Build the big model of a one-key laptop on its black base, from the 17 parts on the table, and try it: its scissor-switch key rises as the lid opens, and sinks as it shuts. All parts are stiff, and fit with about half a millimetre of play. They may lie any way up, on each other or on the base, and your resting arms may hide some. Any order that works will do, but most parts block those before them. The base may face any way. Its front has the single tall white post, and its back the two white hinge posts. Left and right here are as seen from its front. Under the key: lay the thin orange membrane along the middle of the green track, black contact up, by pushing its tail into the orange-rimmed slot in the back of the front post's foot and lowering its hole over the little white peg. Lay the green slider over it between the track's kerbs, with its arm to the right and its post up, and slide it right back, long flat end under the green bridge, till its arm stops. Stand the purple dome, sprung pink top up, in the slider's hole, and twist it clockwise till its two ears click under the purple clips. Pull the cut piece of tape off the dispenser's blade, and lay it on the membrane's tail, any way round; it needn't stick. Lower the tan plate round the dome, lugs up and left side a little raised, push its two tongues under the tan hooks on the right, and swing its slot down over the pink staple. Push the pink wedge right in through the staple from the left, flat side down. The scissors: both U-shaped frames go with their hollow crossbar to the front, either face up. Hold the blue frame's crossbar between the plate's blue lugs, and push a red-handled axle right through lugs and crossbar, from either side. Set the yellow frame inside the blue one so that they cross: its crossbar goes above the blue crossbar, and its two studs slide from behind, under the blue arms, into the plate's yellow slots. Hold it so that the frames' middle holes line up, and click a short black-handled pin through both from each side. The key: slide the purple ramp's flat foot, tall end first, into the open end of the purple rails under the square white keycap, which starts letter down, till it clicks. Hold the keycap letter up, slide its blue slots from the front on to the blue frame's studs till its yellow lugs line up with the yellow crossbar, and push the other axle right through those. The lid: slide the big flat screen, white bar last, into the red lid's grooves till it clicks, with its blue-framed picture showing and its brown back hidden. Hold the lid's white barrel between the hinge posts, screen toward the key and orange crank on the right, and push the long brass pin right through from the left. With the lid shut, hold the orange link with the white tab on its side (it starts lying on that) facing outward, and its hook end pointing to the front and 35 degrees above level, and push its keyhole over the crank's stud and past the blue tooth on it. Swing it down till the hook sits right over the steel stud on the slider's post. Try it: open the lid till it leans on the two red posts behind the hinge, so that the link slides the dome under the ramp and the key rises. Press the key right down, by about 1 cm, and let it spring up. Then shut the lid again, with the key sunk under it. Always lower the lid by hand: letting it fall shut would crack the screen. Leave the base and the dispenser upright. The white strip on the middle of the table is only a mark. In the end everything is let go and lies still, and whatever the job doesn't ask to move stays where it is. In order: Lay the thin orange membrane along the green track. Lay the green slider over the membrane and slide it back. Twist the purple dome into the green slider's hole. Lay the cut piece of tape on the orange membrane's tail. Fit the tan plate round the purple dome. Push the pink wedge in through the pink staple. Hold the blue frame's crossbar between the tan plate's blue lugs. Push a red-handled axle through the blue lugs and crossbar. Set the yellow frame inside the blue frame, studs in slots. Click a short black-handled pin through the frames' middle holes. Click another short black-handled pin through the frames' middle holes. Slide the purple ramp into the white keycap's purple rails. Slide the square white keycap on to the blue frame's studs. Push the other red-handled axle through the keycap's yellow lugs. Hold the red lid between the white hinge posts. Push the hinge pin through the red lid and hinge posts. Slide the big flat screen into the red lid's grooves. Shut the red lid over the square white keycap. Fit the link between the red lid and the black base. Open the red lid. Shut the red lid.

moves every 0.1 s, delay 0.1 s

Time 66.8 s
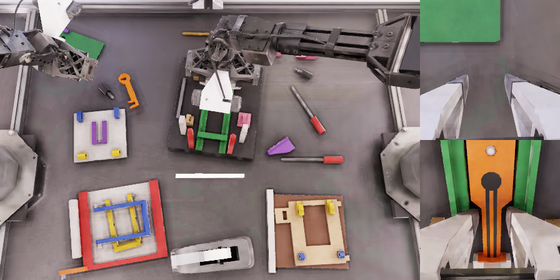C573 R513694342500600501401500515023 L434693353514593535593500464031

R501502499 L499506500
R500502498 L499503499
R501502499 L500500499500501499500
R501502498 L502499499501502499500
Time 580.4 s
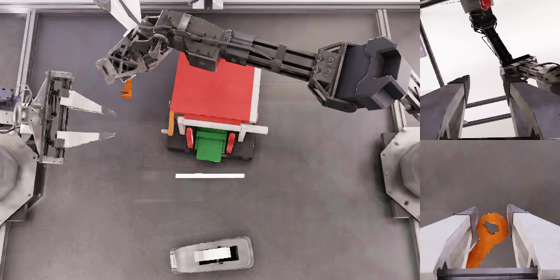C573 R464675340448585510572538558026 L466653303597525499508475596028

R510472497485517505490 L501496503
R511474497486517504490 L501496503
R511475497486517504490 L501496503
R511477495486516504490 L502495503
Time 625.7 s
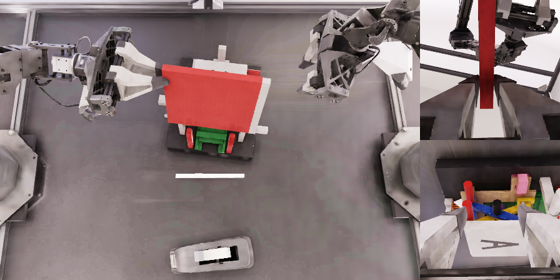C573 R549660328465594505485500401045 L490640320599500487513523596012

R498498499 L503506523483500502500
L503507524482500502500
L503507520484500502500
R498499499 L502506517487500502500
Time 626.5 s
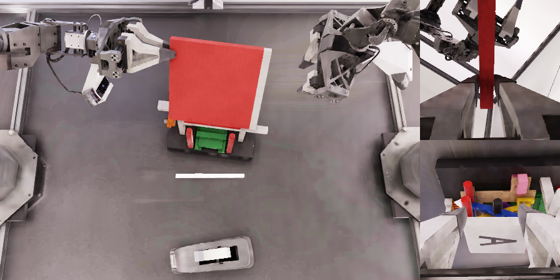C573 R549660328465594505485500401045 L492646334599501487510560579012

L502511515485500502500
R498499499 L502511514485500502500
L501512512487500502500
L501510510488501501500
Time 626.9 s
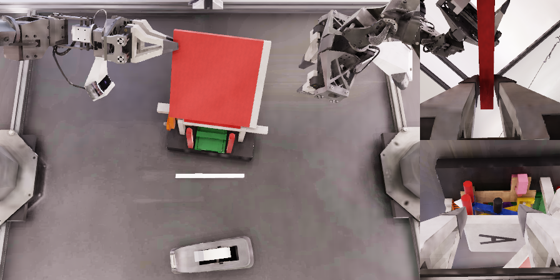C573 R549660328465594505485500401045 L493650339599501487508573568012

L501513512485500502500
R498499499 L502517514482500502500
R499498499 L502517513482500502500
L502517512483500502500
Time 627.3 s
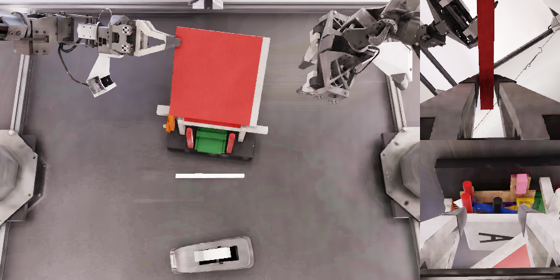C573 R549660327465594505485500401045 L494656344599501487506585552012

L501515510484500502500
L501514509485500502500
L501519509483500502500
L501522509480500502500
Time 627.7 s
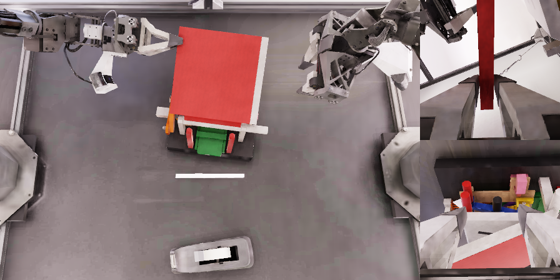C573 R549660327465594505485500401045 L494662348599501487504594535012

L501520507482500502500
L500515507486500501500
L500511503489500501500
L500511503489500501500
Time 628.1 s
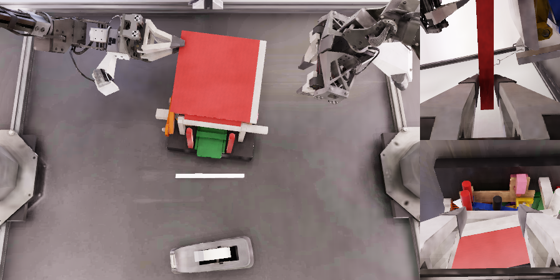C573 R549660327465594505485500401045 L495669350599501487501599517012

L500509502490500501500
L500509503491500501500
L500507502491500500500
L500507501492500500500
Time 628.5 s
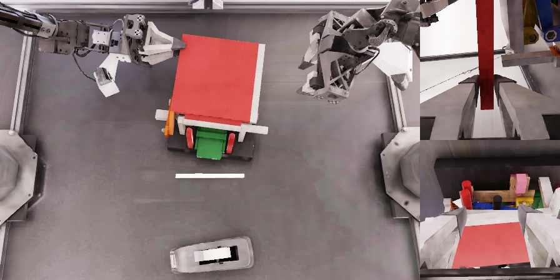C573 R549659327465594505485500401045 L495673350599501486500600506012

L500504501494500500500
L499503502495499500500
L499504501494499500500
L500503501495499500500
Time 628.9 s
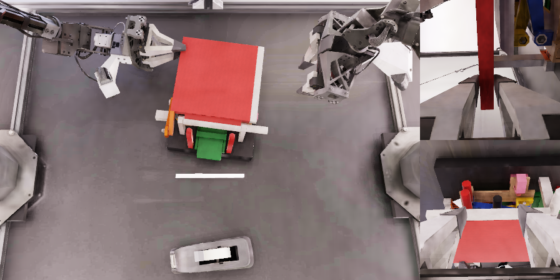C573 R549659327465594505485500401045 L495675351599500486500600500012

L500501500497500501500
L501501498
L500501498
L500501498
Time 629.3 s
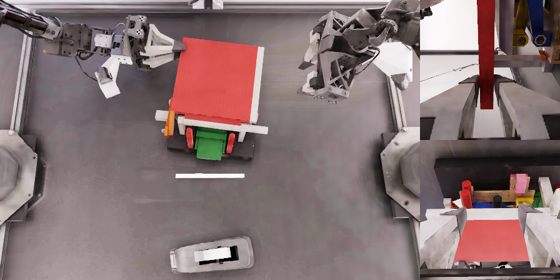C573 R549659327465594505485500401045 L495675351599500486500600499012

L500501498
L500501498
L500501498
L500501498
L500500498
hold
L500501498
hold
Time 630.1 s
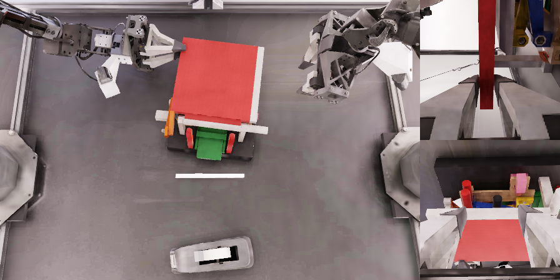C573 R549659327465593505485500401045 L495675351599500486500600498012

L500500498
L500500498
L500500498
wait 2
L499500498499501500524
L500501498499501500524
L500500497500500499514
L500498498
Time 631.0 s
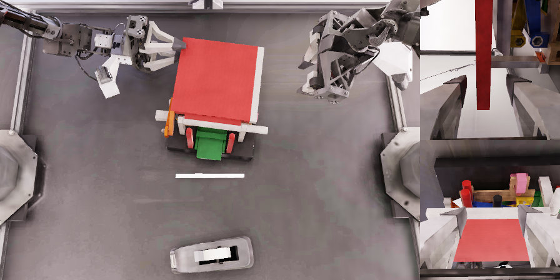C573 R549659327465593506485500401045 L495676351599501486498600497035

L491499500
L481499503
L470491501
L464483502
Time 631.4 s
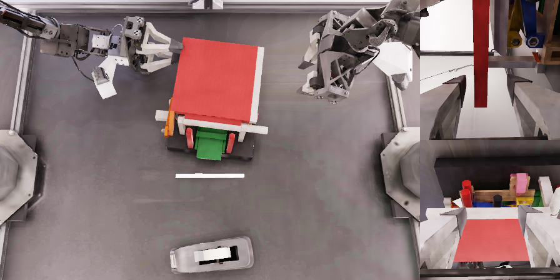C573 R549659327465593506485500401045 L490676351599502486498600496035

L474483500
L474477496
L470469491
L471468493
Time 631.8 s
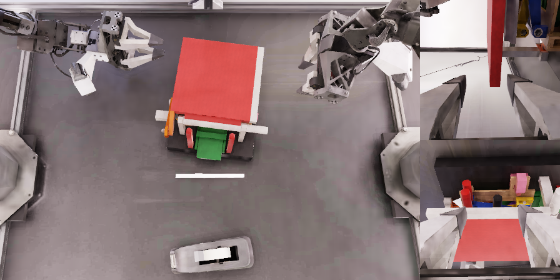C573 R549659327465593506485500401045 L481669350599501486498600497035

L475475495
L487486496
L495492497
L498496498
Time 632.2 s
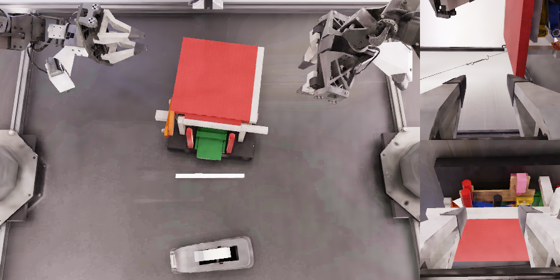C573 R549659327465593506485500401045 L476663349599501486499600498035

L499497499
L499497499
L499497498
L498497499
L498497498
L498498499
L499497498
L498497499
L499497498
L498497499
L498497499
L498497499
L499497498
L498498499
L498497500
L499498499
L499497500
L499498500
L499498500
L499498500
L499497500
L499498500
hold
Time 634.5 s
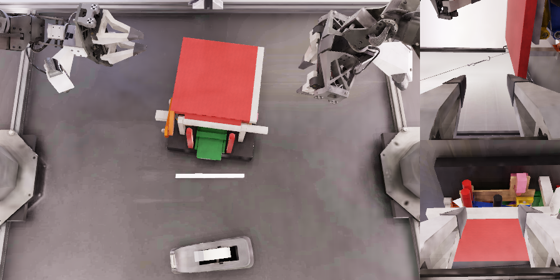C573 R549659327465593506485500401045 L475663348599500486499600498035

hold
hold
hold
hold
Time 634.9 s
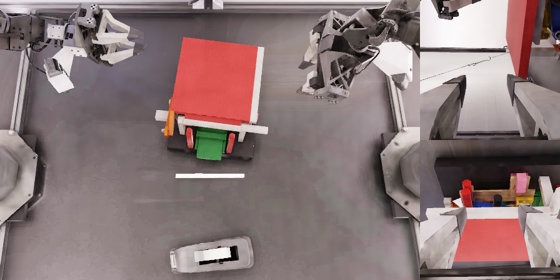C573 R549659327465593506485500401045 L475663348599500486499600497035

hold
hold
hold
hold
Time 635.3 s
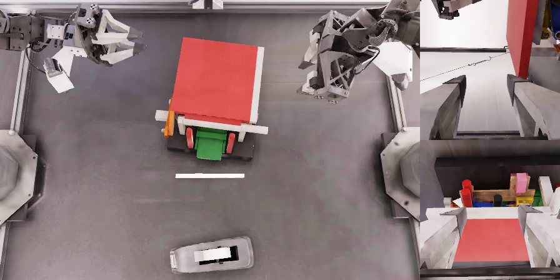C573 R549659327465593506485500401045 L475663348599500486500600498035

done
